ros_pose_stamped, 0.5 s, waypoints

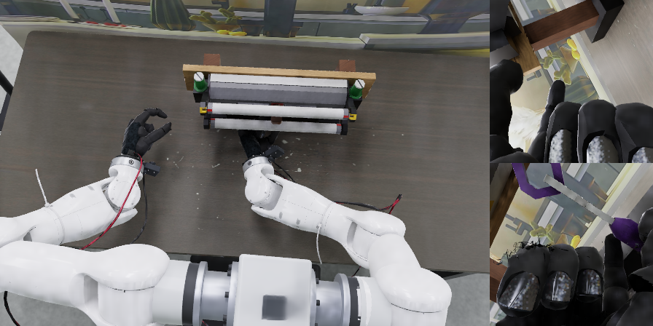R 524 -6 72, 71 -66 -25, -68 -73 0, 24, tips 4 -138 202, 6 -167 193, 2 -128 109, 15 -127 98, 24 -125 89. L 444 276 182, 53 -84 9, 79 45 -42, 34, tips -18 137 193, -9 175 188, -18 123 105, -6 123 92, 0 126 80. Camera -41 48 1253, 34 1 -94, 7 -100 1
right_pose: {position: {x: 0.5237, y: -0.0060, z: 0.0721}, orientation: {x: 0.736, y: -0.289, z: 0.571, w: 0.221}}
right_gripper: {position: 0.0237}
right_thumb: {thumb_x: 0.0043, thumb_y: -0.1384, thumb_z: 0.2022}
right_index: {index_x: 0.0058, index_y: -0.1666, index_z: 0.1934}
right_middle: {middle_x: 0.0023, middle_y: -0.1283, middle_z: 0.1094}
right_ring: {ring_x: 0.0151, ring_y: -0.1272, ring_z: 0.0979}
right_little: {little_x: 0.0243, little_y: -0.1251, little_z: 0.0894}
left_pose: {position: {x: 0.4440, y: 0.2761, z: 0.1822}, orientation: {x: 0.190, y: 0.648, z: -0.488, w: 0.553}}
left_gripper: {position: 0.0342}
left_thumb: {thumb_x: -0.0180, thumb_y: 0.1373, thumb_z: 0.1930}
left_index: {index_x: -0.0094, index_y: 0.1753, index_z: 0.1884}
left_middle: {middle_x: -0.0182, middle_y: 0.1227, middle_z: 0.1049}
left_ring: {ring_x: -0.0062, ring_y: 0.1230, ring_z: 0.0924}
left_little: {little_x: -0.0003, little_y: 0.1260, little_z: 0.0801}

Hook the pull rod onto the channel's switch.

right_pose: {position: {x: 0.5230, y: -0.0047, z: 0.0714}, orientation: {x: 0.737, y: -0.287, z: 0.571, w: 0.219}}
right_gripper: {position: 0.0278}
right_thumb: {thumb_x: 0.0033, thumb_y: -0.1377, thumb_z: 0.2026}
right_index: {index_x: 0.0052, index_y: -0.1676, index_z: 0.1940}
left_pose: {position: {x: 0.4440, y: 0.2761, z: 0.1822}, orientation: {x: 0.190, y: 0.649, z: -0.487, w: 0.553}}
left_gripper: {position: 0.0364}
left_thumb: {thumb_x: -0.0175, thumb_y: 0.1368, thumb_z: 0.1932}
left_index: {index_x: -0.0089, index_y: 0.1744, index_z: 0.1880}
left_ring: {ring_x: -0.0060, ring_y: 0.1230, ring_z: 0.0926}
